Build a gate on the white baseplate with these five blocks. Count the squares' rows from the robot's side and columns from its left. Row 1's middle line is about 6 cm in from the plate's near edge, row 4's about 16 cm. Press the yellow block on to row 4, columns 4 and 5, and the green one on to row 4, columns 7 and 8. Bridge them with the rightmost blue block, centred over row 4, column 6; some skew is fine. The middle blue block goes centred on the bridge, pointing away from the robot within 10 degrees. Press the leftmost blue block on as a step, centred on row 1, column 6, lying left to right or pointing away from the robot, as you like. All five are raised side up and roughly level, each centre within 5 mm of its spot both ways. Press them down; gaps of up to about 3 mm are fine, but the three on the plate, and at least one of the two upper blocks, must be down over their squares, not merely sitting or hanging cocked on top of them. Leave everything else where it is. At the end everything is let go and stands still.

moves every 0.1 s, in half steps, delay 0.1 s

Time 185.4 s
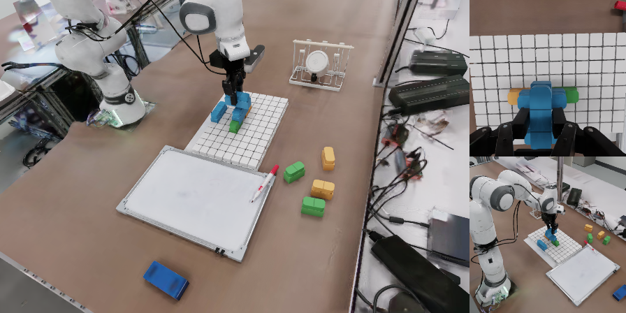C549 R492650448500600499459499409030e391521471

R507502499
R506500501
R505498503
R505498503
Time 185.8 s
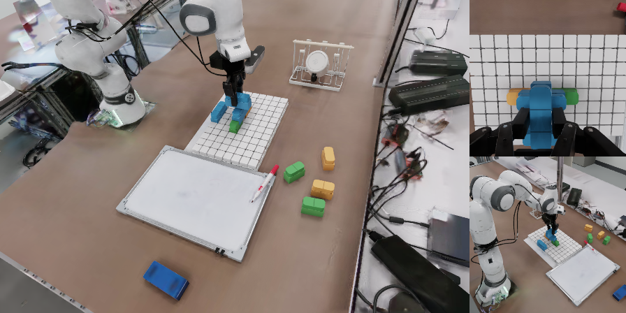C549 R492651448500600499460499408030e391521471

R505496503
R505496503
R505496503
R505496503
R505496503
R505496503
R505496503
R505498503
R503498504
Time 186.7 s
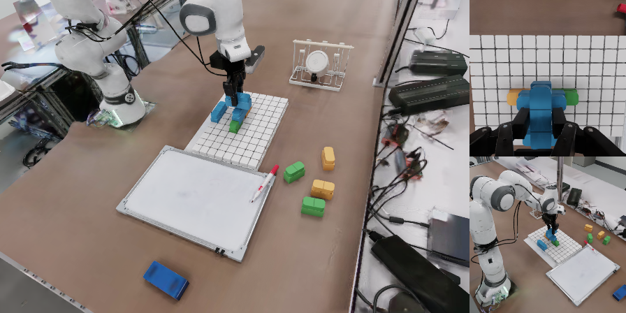C549 R493650448500600499461500408030e391521471

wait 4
R500504500
R498508499
R498510499
R498508499
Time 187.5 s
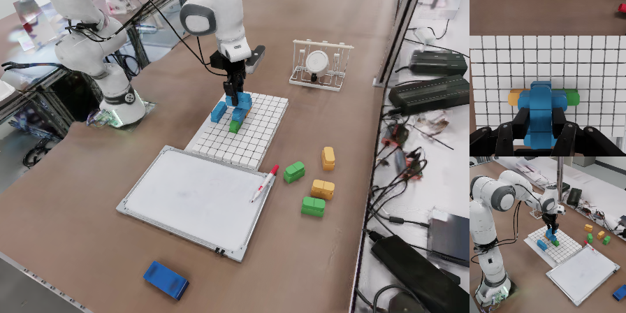C549 R493650448500600500460500408030e392521471

R500506500
hold
hold
hold
hold
hold
R501502498500502500490
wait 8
R500500500
hold
hold
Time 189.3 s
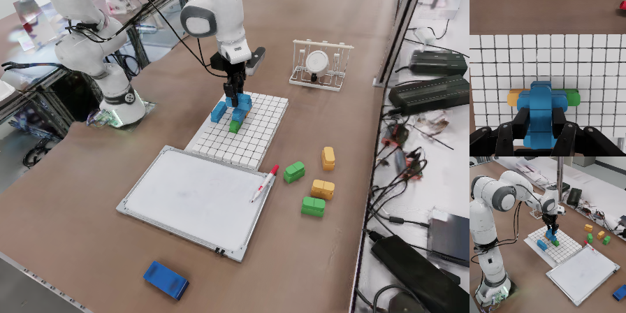C549 R493651448500600501460500408030e392521470

hold
hold
hold
hold
R502500501
R501502503
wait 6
R502500501
R504498502
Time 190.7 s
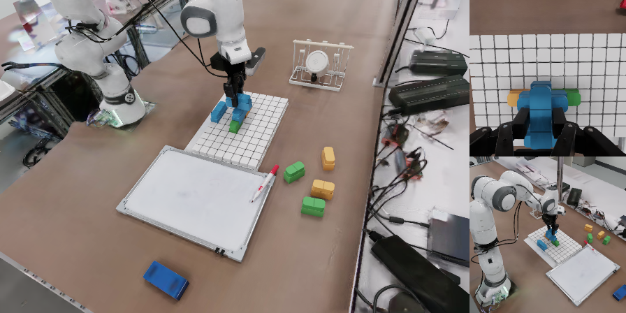C549 R493652448500600501459501409030e392521470

hold
hold
hold
hold
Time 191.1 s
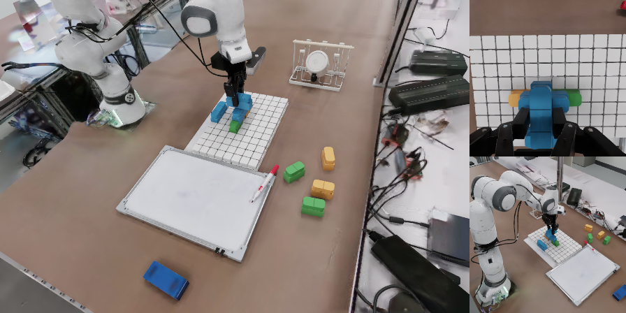C549 R493651449500600500460500409030e393521470

hold
hold
hold
R498500499
hold
hold
hold
hold
hold
hold
R498502499
R496502498
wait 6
R497508501
R497516501
R499518502
R500524500
R503524499
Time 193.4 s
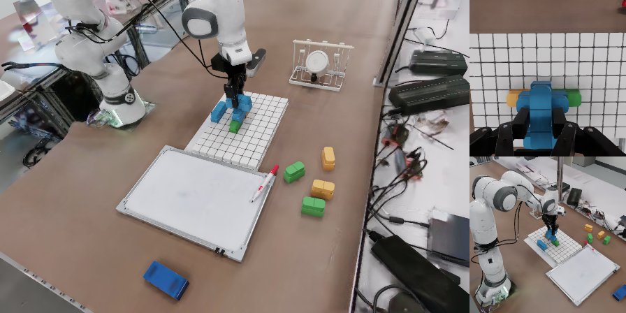C549 R493653449499600501460500408030e394522469

R504520500
R504520500
R504520500
R504516500
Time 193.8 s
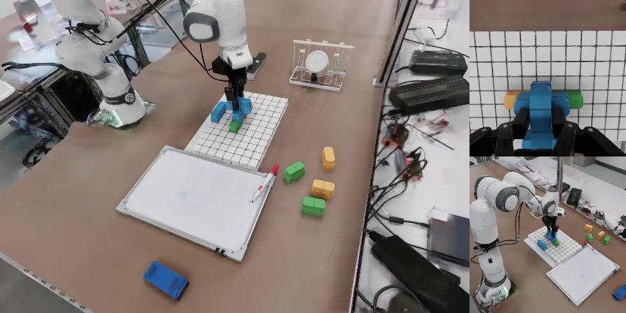C549 R493656448498600501460500408030e395522468

R502510501
R502504501
R502504501
R502504501
R502504501
R501504503
R501504503
R499504502
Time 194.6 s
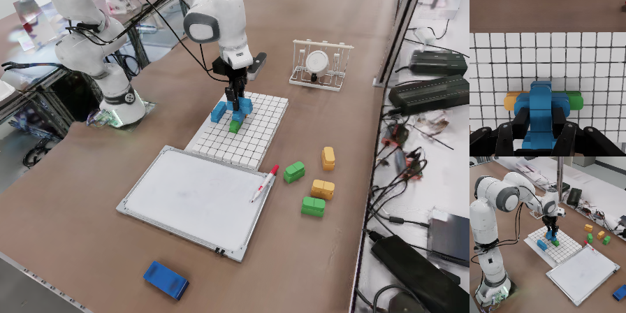C549 R493656448499600500460500408030e395522468

R499504502
R499504502
R499504502
R499504502
R499504502
R497504501
R497500501500500500533
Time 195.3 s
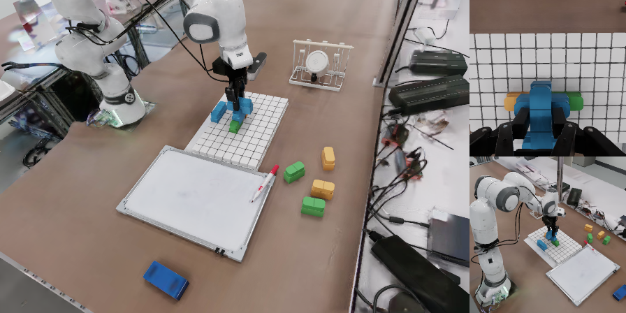C549 R493656448499600500460500408030e395522468

R497496501500500500533
R497486501500500500533
R500474500500500500527
R500448500498500499520
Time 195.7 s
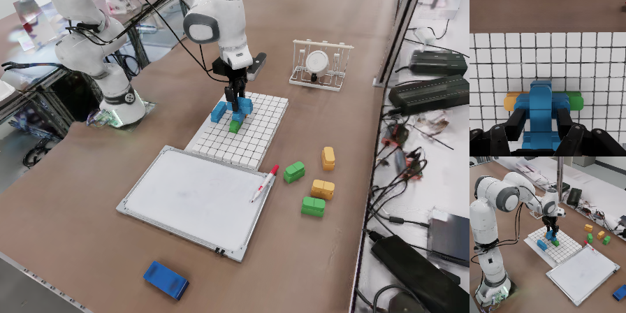C549 R493656448499600500460500408051e394522468

R500422500500500500513
R497398501500500500506
R493384505
R490392506
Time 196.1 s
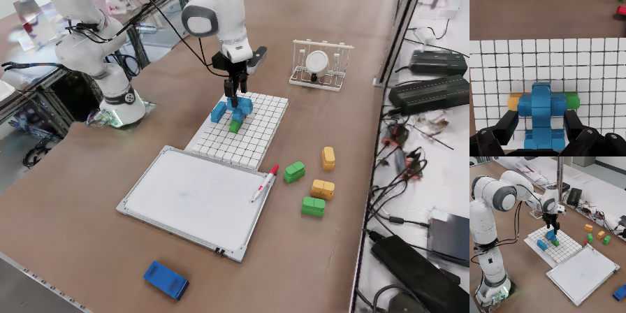C549 R495647447501600499458499409064e391521471

R488404507
R487428509504496504500
R487448509504496504500
R487466509504496504500
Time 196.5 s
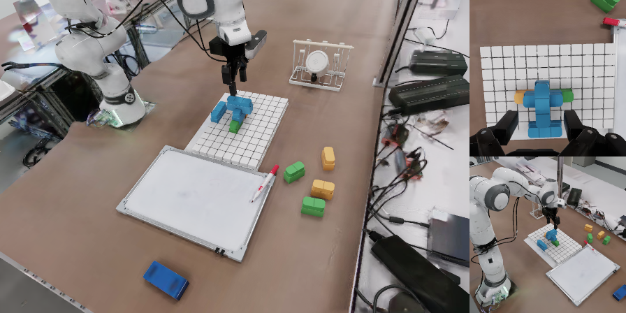C549 R495637447502600498458499409064e387519474

R488476507504496504500
R489478508506496505500
R489480508506496505500
R488480510504496504500
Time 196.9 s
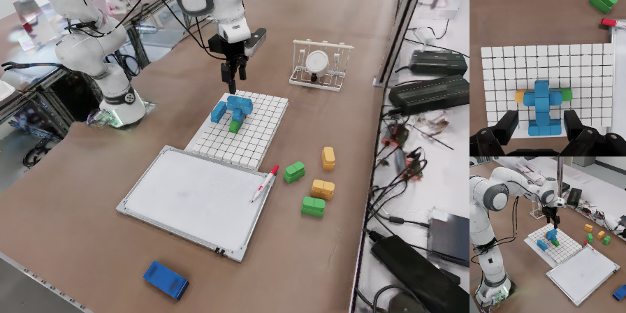C549 R494637447502600498457499410064e386519475

R491480509504494504500
R491480509504494504500
R491480509504496504500
R489480508504496504500
R489480508504496504500
R489480508504496504500
R489480508504496504500
R489480508504496504500
R492480507504496504500
R496484504
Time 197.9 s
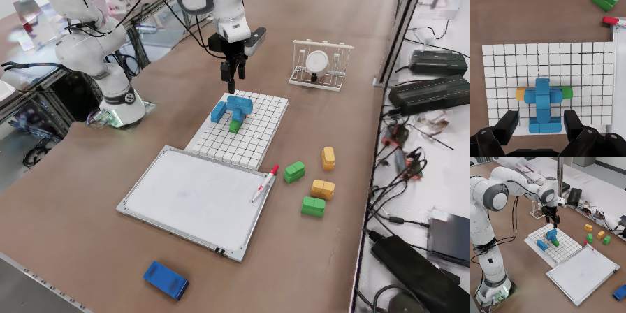C549 R494635448500600499459499409064e386519475

R497492501
hold
hold
hold
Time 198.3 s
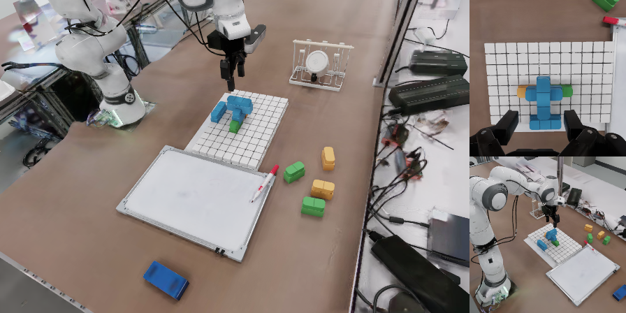C549 R493634448500600500459500409064e385519476

hold
hold
hold
hold
hold
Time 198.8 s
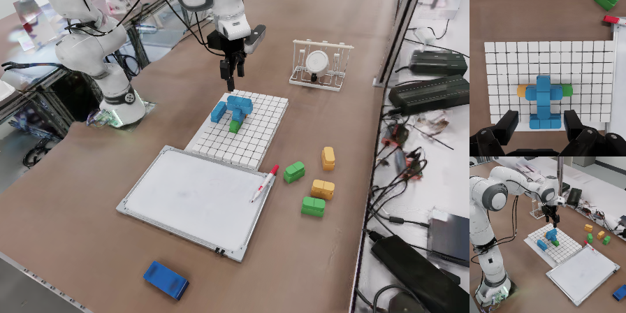C549 R493634448499600500459500409064e385519476

hold
hold
hold
hold
